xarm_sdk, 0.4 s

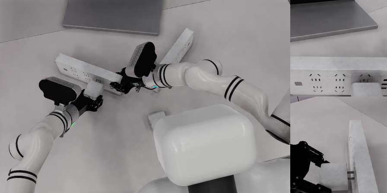R 460 72 76, 44 60 -67, 81 -59 1, 28. L 436 156 54, 59 -43 -68, -58 -81 1, 47. Camera -40 108 1031, 41 -10 -91, -24 -97 0
right.set_servo_cartesian([459.5, 72.1, 75.7, 179.5, -48.1, 54.5])
right.set_gripper_position(383)
left.set_servo_cartesian([436.3, 156.3, 54.0, 178.8, -46.8, -34.5])
left.set_gripper_position(636)

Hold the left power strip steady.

right.set_servo_cartesian([459.6, 72.1, 75.8, 179.5, -48.1, 54.5])
right.set_gripper_position(193)
left.set_servo_cartesian([443.1, 151.7, 55.2, 178.4, -45.7, -34.7])
left.set_gripper_position(455)
